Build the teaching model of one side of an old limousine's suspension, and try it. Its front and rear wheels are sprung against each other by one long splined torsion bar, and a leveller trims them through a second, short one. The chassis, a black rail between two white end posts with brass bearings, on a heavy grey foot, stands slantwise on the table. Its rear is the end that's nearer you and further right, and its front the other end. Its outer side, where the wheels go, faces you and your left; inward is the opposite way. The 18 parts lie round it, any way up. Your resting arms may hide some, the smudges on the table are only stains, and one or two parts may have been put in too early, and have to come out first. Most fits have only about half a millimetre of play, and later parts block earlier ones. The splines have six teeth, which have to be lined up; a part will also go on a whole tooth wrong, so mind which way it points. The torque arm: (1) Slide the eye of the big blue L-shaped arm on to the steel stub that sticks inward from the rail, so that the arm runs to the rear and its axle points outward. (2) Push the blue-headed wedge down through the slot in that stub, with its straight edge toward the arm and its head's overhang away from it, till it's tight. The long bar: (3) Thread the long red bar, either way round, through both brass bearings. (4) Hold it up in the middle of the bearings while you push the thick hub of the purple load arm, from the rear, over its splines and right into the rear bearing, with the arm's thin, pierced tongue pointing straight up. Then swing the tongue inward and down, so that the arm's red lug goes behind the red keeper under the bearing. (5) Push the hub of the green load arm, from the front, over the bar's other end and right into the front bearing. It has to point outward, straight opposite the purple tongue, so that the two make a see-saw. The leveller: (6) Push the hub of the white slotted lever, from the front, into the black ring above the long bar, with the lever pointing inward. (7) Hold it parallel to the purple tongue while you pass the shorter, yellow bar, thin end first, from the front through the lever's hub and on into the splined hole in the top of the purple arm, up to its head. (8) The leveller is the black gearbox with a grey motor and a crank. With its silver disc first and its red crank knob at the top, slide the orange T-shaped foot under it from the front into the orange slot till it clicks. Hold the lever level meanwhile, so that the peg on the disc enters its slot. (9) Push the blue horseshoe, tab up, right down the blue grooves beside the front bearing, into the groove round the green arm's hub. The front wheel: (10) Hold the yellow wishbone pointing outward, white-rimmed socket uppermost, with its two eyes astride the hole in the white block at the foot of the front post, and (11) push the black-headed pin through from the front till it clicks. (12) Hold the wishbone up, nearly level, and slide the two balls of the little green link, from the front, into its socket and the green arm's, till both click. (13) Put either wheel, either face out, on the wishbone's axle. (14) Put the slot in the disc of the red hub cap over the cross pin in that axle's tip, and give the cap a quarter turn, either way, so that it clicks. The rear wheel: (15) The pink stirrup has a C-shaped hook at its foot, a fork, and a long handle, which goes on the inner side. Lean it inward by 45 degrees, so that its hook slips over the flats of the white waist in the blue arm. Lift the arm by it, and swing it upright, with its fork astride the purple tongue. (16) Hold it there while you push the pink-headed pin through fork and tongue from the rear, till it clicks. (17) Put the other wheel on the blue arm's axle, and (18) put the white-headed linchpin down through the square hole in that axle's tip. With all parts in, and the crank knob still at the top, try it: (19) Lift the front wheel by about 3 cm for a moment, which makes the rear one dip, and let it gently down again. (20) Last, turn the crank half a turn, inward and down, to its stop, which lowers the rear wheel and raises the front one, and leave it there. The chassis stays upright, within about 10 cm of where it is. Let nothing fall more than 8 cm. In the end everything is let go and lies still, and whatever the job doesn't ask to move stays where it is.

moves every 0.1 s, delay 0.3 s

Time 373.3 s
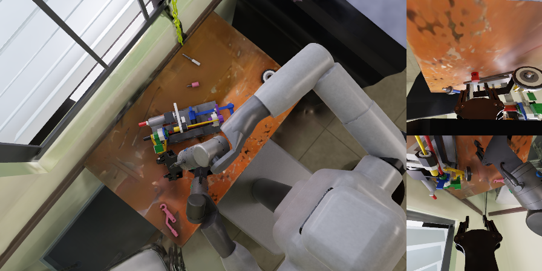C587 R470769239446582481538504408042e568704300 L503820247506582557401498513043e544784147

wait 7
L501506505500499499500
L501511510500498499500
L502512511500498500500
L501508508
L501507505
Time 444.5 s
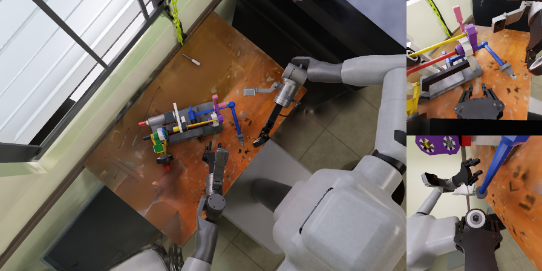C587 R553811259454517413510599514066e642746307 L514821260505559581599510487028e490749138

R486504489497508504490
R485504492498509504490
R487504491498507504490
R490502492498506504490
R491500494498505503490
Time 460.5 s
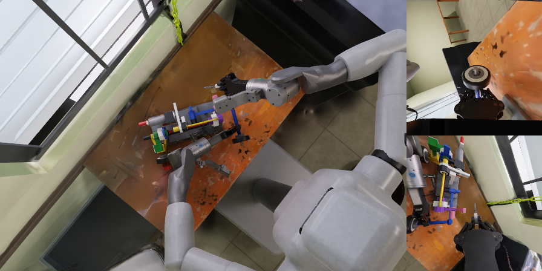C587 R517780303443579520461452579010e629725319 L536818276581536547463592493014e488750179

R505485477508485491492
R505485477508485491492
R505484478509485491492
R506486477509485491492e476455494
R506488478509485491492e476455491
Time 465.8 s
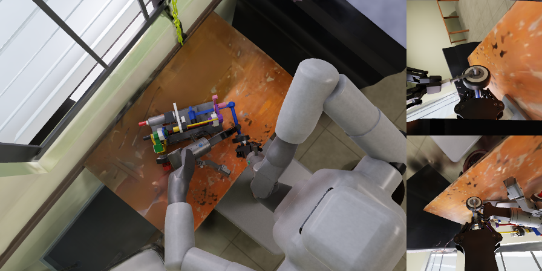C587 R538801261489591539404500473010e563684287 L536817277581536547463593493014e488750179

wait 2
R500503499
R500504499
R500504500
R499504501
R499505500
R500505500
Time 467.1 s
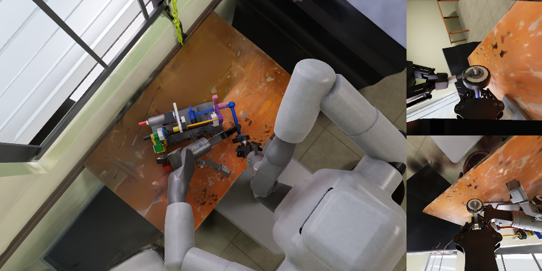C587 R539804261489591539404500473010e562686287 L536817277581536547463593493014e488750179

hold
R500504500
R500507500499500499492
R500508500
R500508500
R500507500
R501506500
R501507500e500511505
R501506500e500511506
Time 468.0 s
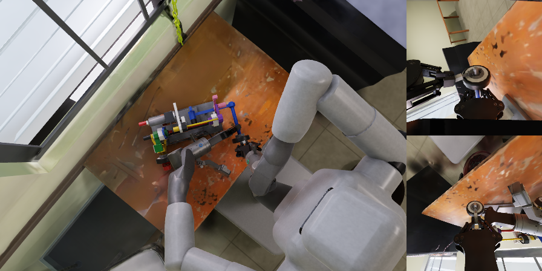C587 R539807261490592539404501473010e561689288 L536817277581536547463593493014e488750179

R501503500
hold
hold
hold
R502491496499500499516
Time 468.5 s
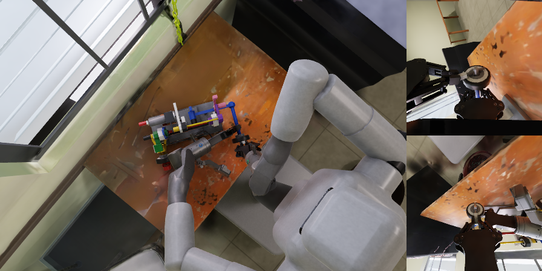C587 R539809261490592539404501473010e562690289 L536818277580536547462592493014e488750179

R503481492500500499516
R500470496500502500512 L500499500500500500515
R498464502500504501500 L500499500500500500515
R494466513500507501500 L500500500500500500512
R493470521500509501500 L495502500
R493480517500507502500 L495502500
R493481516500506501500 L494502501
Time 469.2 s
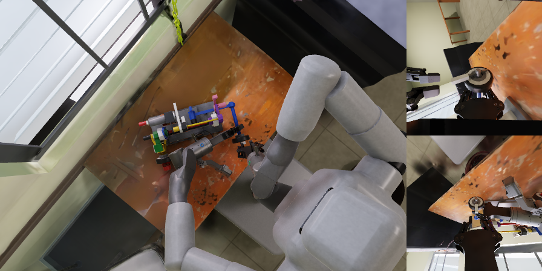C587 R540796261494592539402503479024e566682290 L538817276581535546463593494027e488750179

R495476520500508500500 L493502501
R493480517501507502500 L493502501
R494482516501507501500 L484498495
R496479519500508500500 L474494489
R495485514500505501500 L469486487500499503500
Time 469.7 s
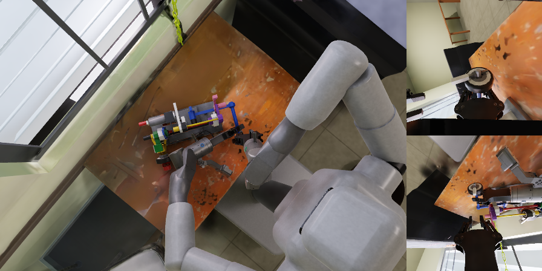C587 R537786270498592539400502492024e575674293 L538817276581535546464593494027e487749178

R497494505 L471479488500499504500
Re501493494 L473478490501498504500
Re500493494 L474476491502497505500
R499498502 L474474490502497507500
L473471490503497508500
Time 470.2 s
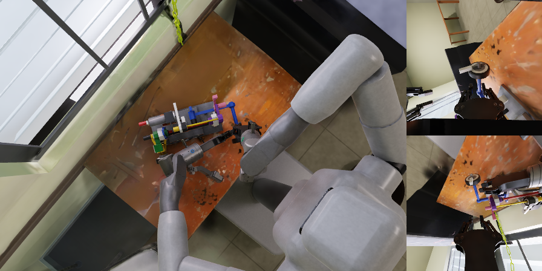C587 R536781275502592539400502499024e579670294 L527809270580537547461592494027e483743171

L482482495502498505500
L478492493502497506540
L469497487502496510540
L460497485503495512532
L475496492502497507513
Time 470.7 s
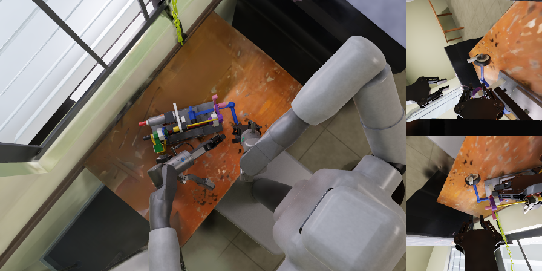C587 R536780275501592539400502499024e579669293 L518800265574543551453588495040e479735161

L476498491502497507505
L469499487502496510500
Re500496496 L461500484502494511500
Re500496496 L475499490502496507500
L475500490501496507500
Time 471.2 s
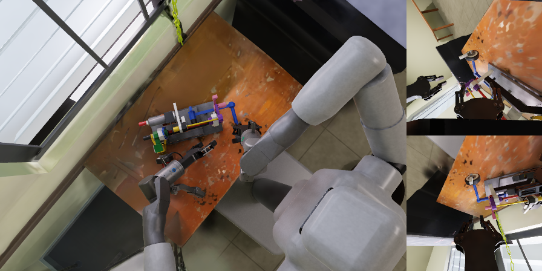C587 R536780275501592539400502499024e579669292 L504799259563552557439579495072e479731151

L468500486501496510500
L461500483502495512500
L475500490501496507500
L475501490501496507500
L468501486501495510500
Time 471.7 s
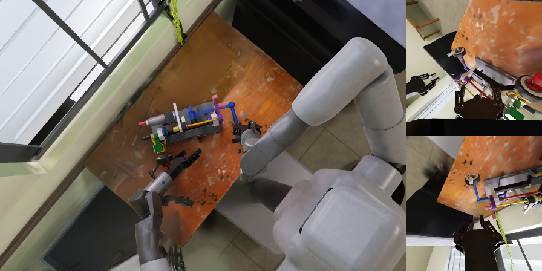C587 R536780275501592539400502499024e579668292 L490799252551559563428569494072e480727142

L461502482501494511500
L476500489501496507500
L479509491501496505500
L477517490501497507500
L476521487499496506500
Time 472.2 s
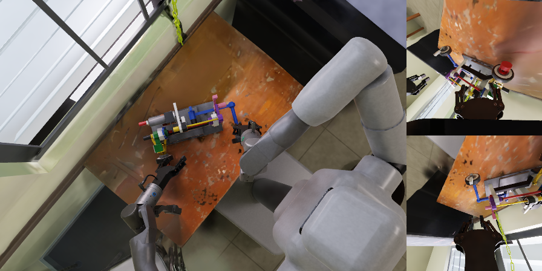C587 R536780275501592539400502499024e579668292 L478800246538564567420559490072e481725136

L481516490500496504500
L484515492500497504500
L488515493499498503500
L490512495
L492510496500499502500
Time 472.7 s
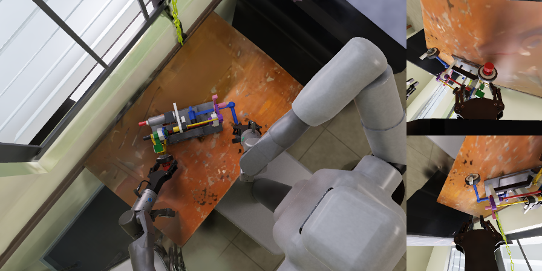C587 R536780275501592539400502499024e579668292 L470808243530566569415552487072e482726135

L493508497
L494508496500498501500
L493507497500498502500
L492508496
L493506497
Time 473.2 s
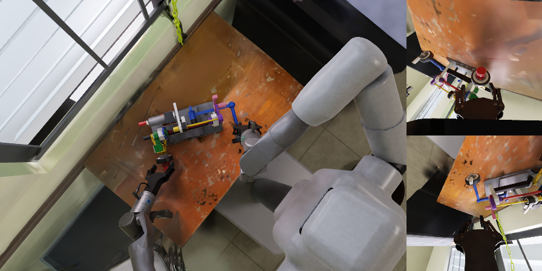C587 R536780275501592539400502499024e579668292 L468812242527566570414550486072e482727135

L495504498
L496502498
L496501498
L496501498
L496501498
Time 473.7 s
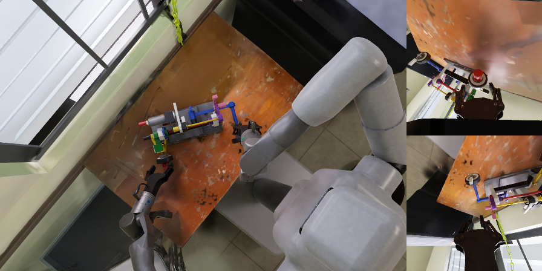C587 R536780275501592539400502499024e579668292 L466814241526566570414549485072e482728136

L496501498
L496500499
L496500499
L497500499
L497500499
L497500499
L498500499
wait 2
L500505506501500501500
L501509510502500502500
L505511510
L503508506501501500500
L502506506
L502507506
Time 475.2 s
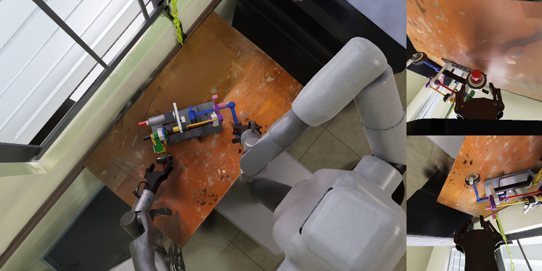C587 R536780275501592539400502499024e579668292 L466817244524566571413547486072e482729138

L504506506
L503506505
L503506505
L503506505
L502504503
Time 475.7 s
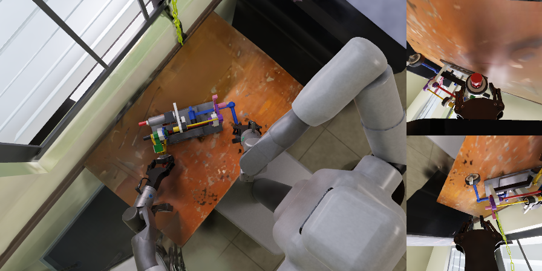C587 R536780275501592539400502499024e579668292 L467820247525565572413548487072e481731141

L501502501
L500501500500500500460
L501501500500500500460
L501501500500500500460
L501501500500500500460
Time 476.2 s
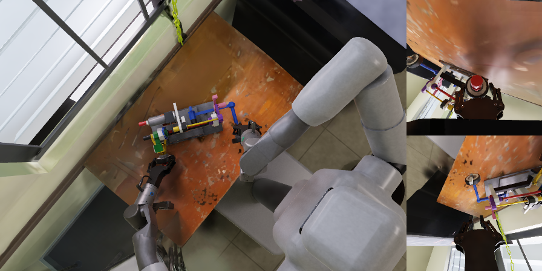C587 R536780275501592539400502499024e579668292 L467821248525565572413548487066e481732142

L501501500500500500460
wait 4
L500499500498500499490
L500498500497500499490
L499496500496500499490
L500495500496500499490
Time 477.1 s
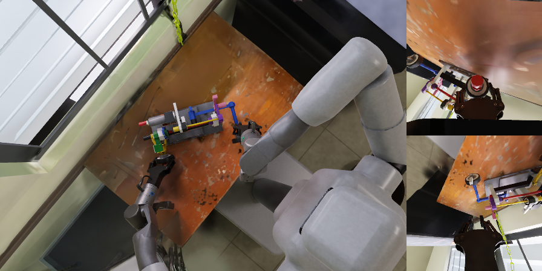C587 R536780275501592539400502499024e579668292 L468821248525566571413548487066e481732142

L499494501496500499490
L499494501497500499490
L499495501497500500490
L500495501496500499490
L500494501496500499490
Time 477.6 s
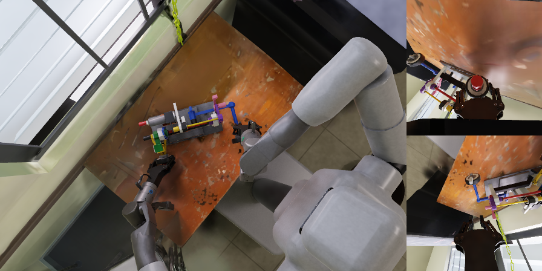C587 R536780275501592539400502499024e579668292 L468820247527570566414549483066e480731143

L499494501497500499490
L499494502497500499490
L499495501496500499490
L499494501496501499490
L499494501496501499490
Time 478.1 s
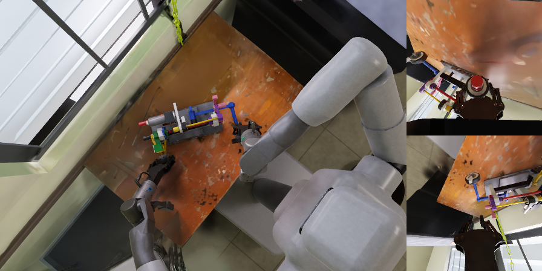C587 R536780275501592539400502499024e579668292 L468818247528574561415549479066e480729144

L499495502497500499490
L499495502497500499490
L499494502496500499490
L498494502496500500490
L498494502497500500490
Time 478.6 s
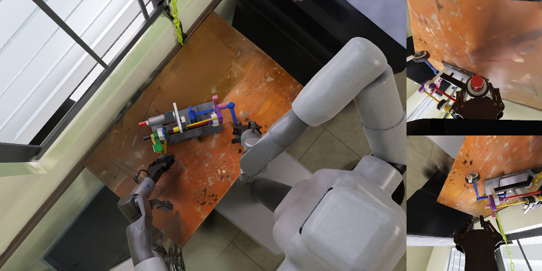C587 R536780275501592539400502499024e579668292 L468817247530578555416549476066e479727147

L499494502497500499490
L499494502496500499490
L498494502496500499490
L498494502497500499490
L498494502497500499490
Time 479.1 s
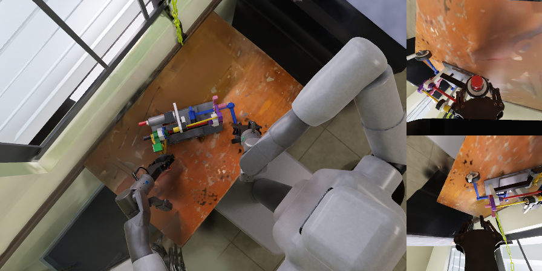C587 R536780275501592539400502499024e579668292 L468815247531582549417548472066e478726149

L499494502496500499490
L499494502496500499490
L498495502
L498497502
L499497502
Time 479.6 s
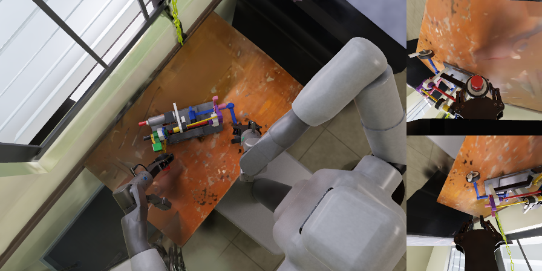C587 R536780275501592539400502499024e579668292 L468813247533584543418548469066e477725152

L499497502
L499497502
L499497502
L499497502
L499497502
L500498501
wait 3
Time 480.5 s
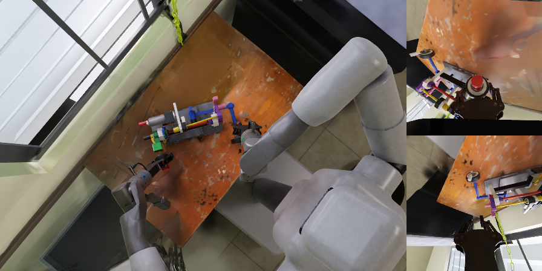C587 R536780275501592539400502499024e579668292 L468813248533584542418548468066e477725153

L500500501502500501490
L499502500504500501490
L500504498505500501490
L500505499504499501490
L501505499504500501490
L501505499504500501490
L500504499504500501490
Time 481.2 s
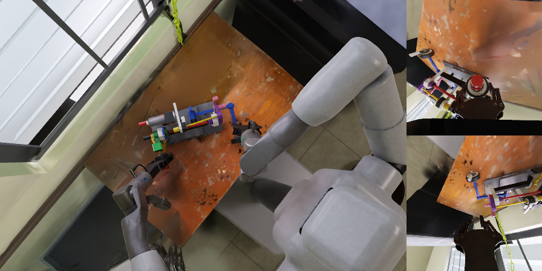C587 R536780275501592539400502499024e579668292 L468814248531582548417548471066e478725151

L500504499504500501490
L501505499505500501490
L501505499505500501490
L500504499504500501490
L500504499504500501490
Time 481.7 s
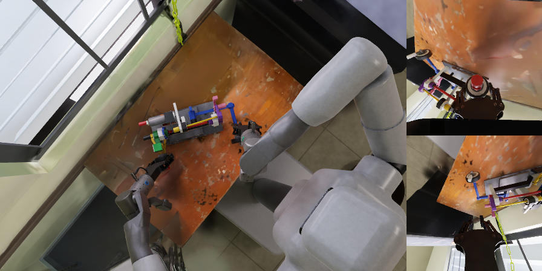C587 R536780275501592539400502499024e579668292 L468815248530579554416548476066e478727148

L500505500504499501490
L500505500504499501490
L500504500504500501490
L500504500504500501490
L500504500504500501490
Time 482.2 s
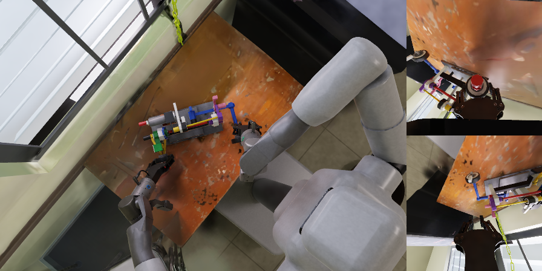C587 R536780275501592539400502499024e579668292 L468817248528575560415548479066e479728145

L500504500505500501490
L500504500505500501490
L500505500504500501490
L500504500504500501490
L500504500504500501490
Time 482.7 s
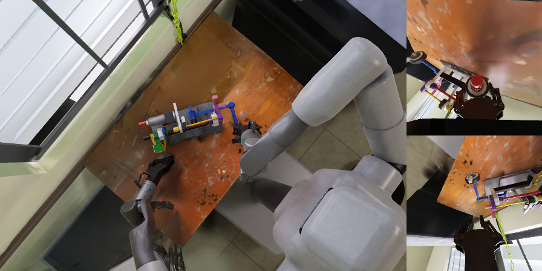C587 R536780275501592539400502499024e579668292 L468819248527570566414548483066e480730143

L500503500
hold
hold
hold
hold
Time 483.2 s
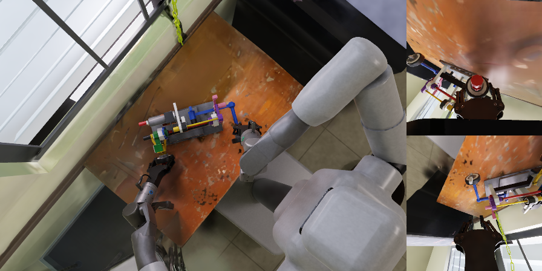C587 R536780275501592539400502499024e579668292 L468820248526568569413548486066e481731143

hold
L500500500500500500514
L500500500500500500506
hold
hold
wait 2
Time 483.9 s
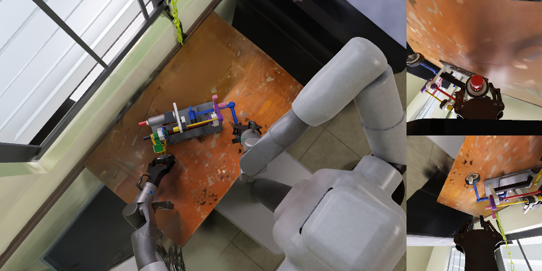C587 R536780275501592539400502499024e579668292 L468820248526567569414548485070e481731141

L497492491
L494483482
L490476484500494497500
L491474491500490494500
L493476499500488492489
L494479505499486490489
L496480507499486490478
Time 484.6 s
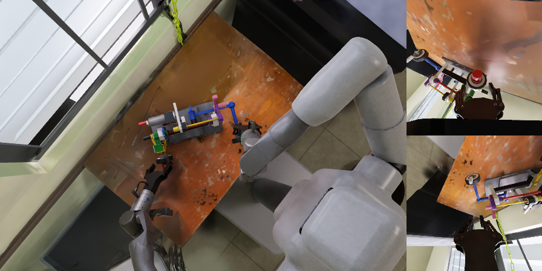C587 R536780275501592539400502499024e579668292 L465813242524566571418553479070e482728136

L495480507500486490484
L495481506499486490476
L496482505499486490483
L497480506500486490487
L496481506499485490495
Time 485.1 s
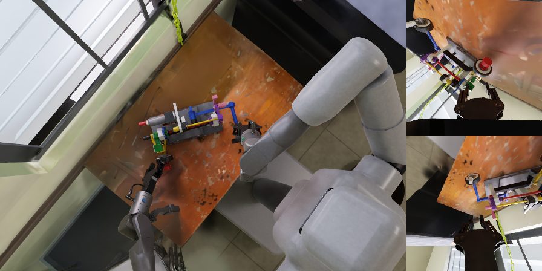C587 R536780275501592539400502499024e579668292 L462803245517564575439566458040e483725131

L495481508499486490500
L495480509499487490500
L492482513498487490500
L491483517498487489500
L490485524497488488500
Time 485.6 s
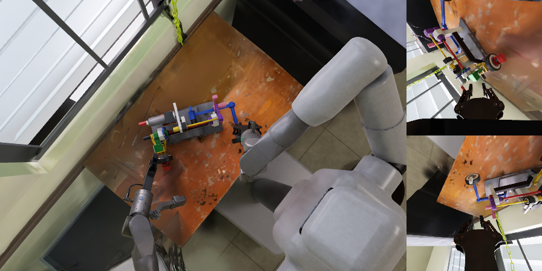C587 R536780275501592539400502499024e579668292 L460794249509563577467575443028e484724130

L487487527496488488500
L487488527497490490500
L489491522497493493500
L490493518498495494500
L492494515499496495500e497505515
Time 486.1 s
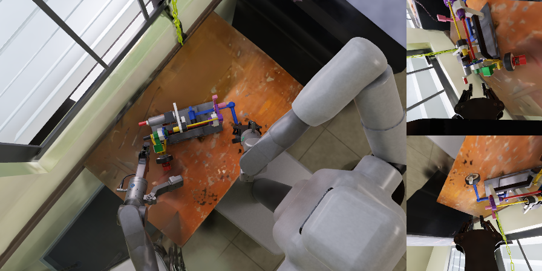C587 R536780275501592539400502499024e579668292 L455788260507566575499575434028e481724137

L493495511498497496500
L496497509499497496500
L497498508499497497500
L497497507499498498500
L497496507499498498500
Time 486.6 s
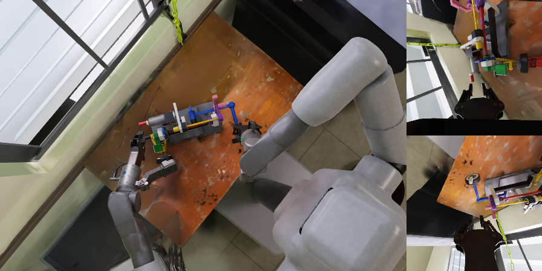C587 R536780275501592539400502499024e579668292 L451786267507568573511572432028e479725145

L496496507499498497500
L496497506
L497497504
L499498501
L501498501
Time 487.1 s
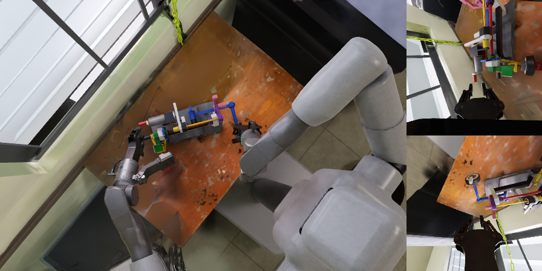C587 R536780275501592539400502499024e579668292 L450786270508569572516570431028e478726149

L500498500
L500498500
L500498500
L500498500
L500498500
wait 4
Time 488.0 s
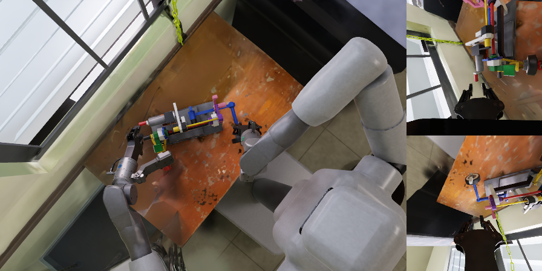C587 R536780275501592539400502499024e579668292 L450785270508569572516570431028e478726151

L501505506
L501510511
L502512511
L502513508499499499500
L501510507
L501509506
L501508505
L502509505
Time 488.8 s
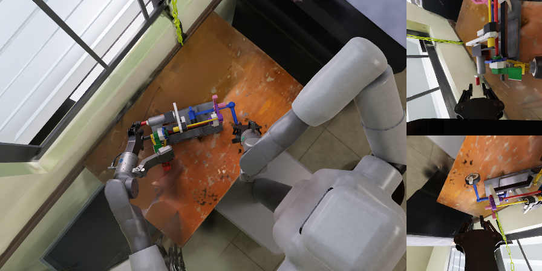C587 R536780275501592539400502499024e579668292 L450789275508569572517570431028e477727154

L502509505
L501508504
L501505502499500500472
L501503500499500500472
L500503500500500500485
